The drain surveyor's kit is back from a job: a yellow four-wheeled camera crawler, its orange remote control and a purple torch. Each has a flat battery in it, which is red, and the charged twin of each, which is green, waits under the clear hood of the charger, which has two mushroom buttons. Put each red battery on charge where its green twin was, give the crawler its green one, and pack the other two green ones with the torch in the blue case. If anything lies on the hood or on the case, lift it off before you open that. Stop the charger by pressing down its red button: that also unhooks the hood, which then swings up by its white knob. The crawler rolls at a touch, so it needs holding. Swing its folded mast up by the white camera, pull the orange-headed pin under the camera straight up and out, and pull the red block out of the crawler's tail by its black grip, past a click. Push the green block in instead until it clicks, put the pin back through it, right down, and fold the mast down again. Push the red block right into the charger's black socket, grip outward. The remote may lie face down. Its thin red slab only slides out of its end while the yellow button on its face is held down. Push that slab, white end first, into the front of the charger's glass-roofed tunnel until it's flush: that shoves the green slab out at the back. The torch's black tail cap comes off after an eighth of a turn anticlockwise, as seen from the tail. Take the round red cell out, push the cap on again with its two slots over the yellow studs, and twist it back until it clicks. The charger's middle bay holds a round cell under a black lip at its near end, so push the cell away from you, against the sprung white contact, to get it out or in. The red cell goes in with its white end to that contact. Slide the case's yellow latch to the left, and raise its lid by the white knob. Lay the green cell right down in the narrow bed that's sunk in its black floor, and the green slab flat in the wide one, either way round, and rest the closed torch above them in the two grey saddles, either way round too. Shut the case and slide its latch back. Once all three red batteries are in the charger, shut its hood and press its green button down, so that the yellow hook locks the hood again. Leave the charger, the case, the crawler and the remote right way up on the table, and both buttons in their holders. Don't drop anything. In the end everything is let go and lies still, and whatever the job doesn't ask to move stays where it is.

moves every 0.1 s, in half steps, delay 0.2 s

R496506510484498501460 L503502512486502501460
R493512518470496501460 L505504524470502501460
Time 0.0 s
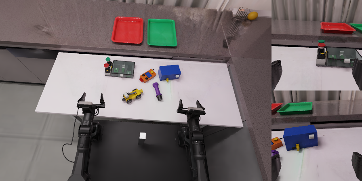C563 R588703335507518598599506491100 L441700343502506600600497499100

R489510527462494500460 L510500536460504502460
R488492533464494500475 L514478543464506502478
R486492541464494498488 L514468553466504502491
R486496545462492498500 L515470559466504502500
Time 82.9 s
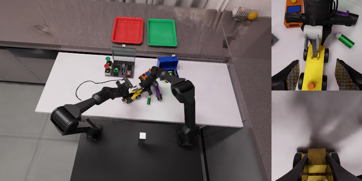C563 R517744370459588476546497411022 L497712355553571547559509420051

L457498484525486485500
L467522490519486481500
L471544489515486475500
L480540493513490477500
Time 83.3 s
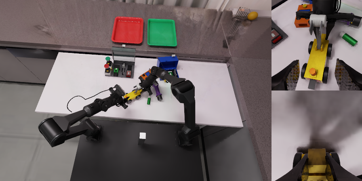C563 R517744370459588476546497411022 L489713349555560559565513426051

L498544506505494484500
L509554524498492490500
L509564530494490490500
L509556524494492492500
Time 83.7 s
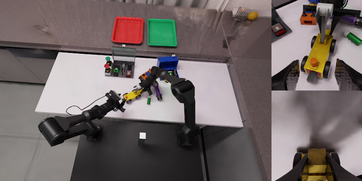C563 R517744370459588476546497411022 L485721347555551566574508433051

L515542523496496494500
L519532525
L521526525500500494500
L523516525504502494500
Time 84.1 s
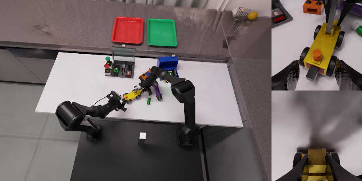C563 R517744370459588476546497411022 L485731350551555566578502437051

L523508523504502494500
L519502519504502494500
L519502517504504496500
L519502517506504496500
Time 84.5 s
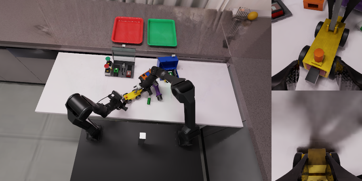C563 R517744370459588476546497411022 L486735352551556566579501438051

L521502519506504496500
L523502521506504496500
L519500517506504496500
L515496513506504496500
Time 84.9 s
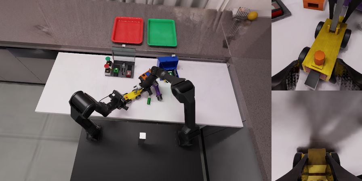C563 R517744370459588476546497411022 L487736354551556565579500438051

L512494509506504496500
L512494507504504496500
L512494507504504496500
L512494507504504496500
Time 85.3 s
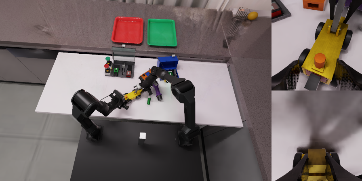C563 R517744370459588476546497411022 L488737355551556566579500438051

L510494506504502496500
L506496504
L504498504
hold
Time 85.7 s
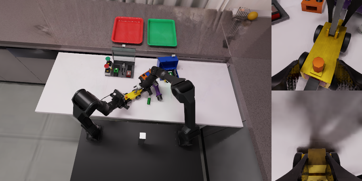C563 R517744370459588476546497411022 L489736356553554566578500437051

hold
hold
hold
L502496498502500500500
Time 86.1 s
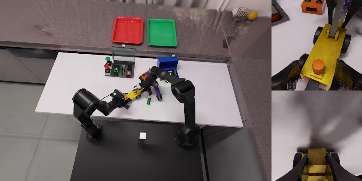C563 R517744370459588476546497411022 L489736356553553566578500437051

L504492496504502498500
L502492496
L500494498
L498498496
L498498496
L498498496
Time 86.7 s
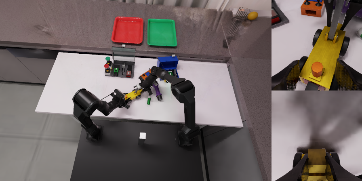C563 R517744370459588476546497411022 L490735356554552566578500437051

L498498496
L498500496
L498500496
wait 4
L500500498500500500460
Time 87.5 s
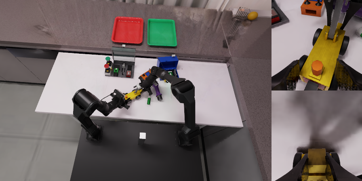C563 R517744370459588476546497411022 L490735356554552566578500437051

L500500500500500500460
L500500500500500500464
L500500500500500500483
L500500500500500500486
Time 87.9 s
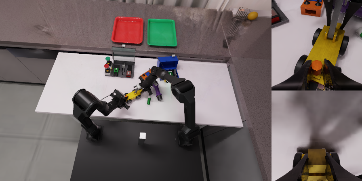C563 R517744370459588476546497411022 L490735356554552566578500437016

L500500500500500500486
L500500500500500500486
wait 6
L500482502
L500464502
L498454502
L500452504
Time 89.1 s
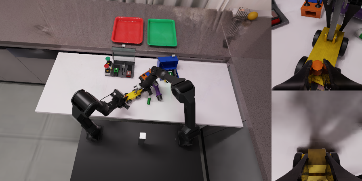C563 R517744370459588476546497411022 L490733356554551567578500437014

L500452504
L500452504
L500470504
L500488504
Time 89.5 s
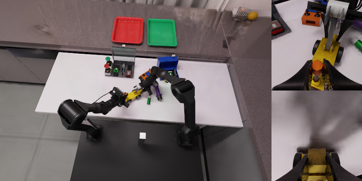C563 R517744370459588476546497411022 L490725355555550567577500436014

L475494487496498510490
L453488472497500516490
L453494470497500518490
L449518478491502530490
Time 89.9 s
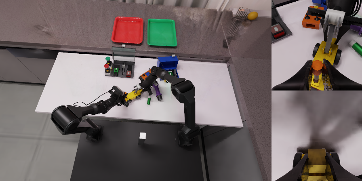C563 R517744370459588476546497411022 L488720354554551567577501436014

L447532490490504543490
L440540497486504551490
L442536501487508555490
L442534503484508553490
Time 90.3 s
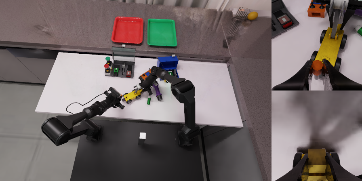C563 R517744370459588476546497411022 L481721351548558565576509436014

L440534503482508553490
L440534503480508553490
L440536499476510553490
L440538497470510553490
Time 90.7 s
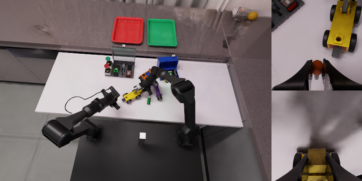C563 R517744370459588476546497411022 L472725351532574559567526431014

L440540495466510554490
L440540493464510552490
L439538489462510552490
L437536487460510550490
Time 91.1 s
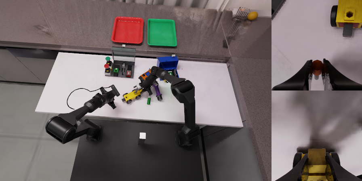C563 R517744370459588476546497411022 L464728352516585549555534424014

L437534485458508550490
L435534483456510550490
L433532479454510550490
L431528477452508550490
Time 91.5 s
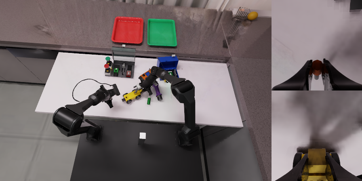C563 R517744370459588476546497411022 L458732353499594535542532415014

L431526473450508550490
L443518473460504540490
L445514471462502536490
L442512469462502536490
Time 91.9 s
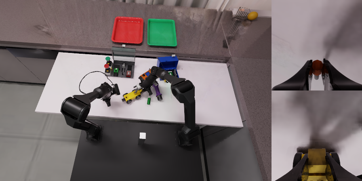C563 R517744370459588476546497411022 L453736354484597520531524408014

L442510469462502538490
L448506468467500532490
L450502468467500532490
L448500466465500532490
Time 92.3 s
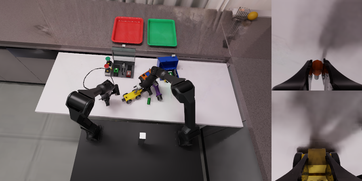C563 R517744370459588476546497411022 L450738354475596511525517405014

L444500465464500534490
L444500463462500534490
L448496462465498532490
L452492464471496527490
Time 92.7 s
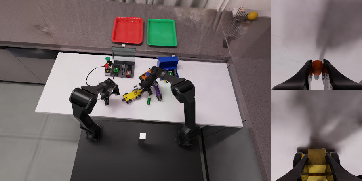C563 R517744370459588476546497411022 L448740354469595504522511403014

L456490464477496525490
L458488464479496523490
L460488462479494521490
L460488462479494521490
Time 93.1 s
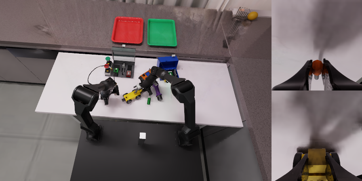C563 R517744370459588476546497411022 L447741355466594500520508402014

L464488464481494519490
L471488469483496517490
L479490475487496513490
L485492481490496510490
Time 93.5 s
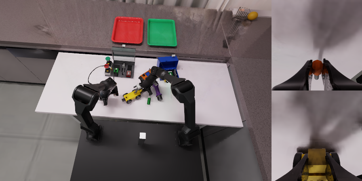C563 R517744370459588476546497411022 L445740353461592496521504402014

L489494486494498506490
L494496492
L498498496
hold
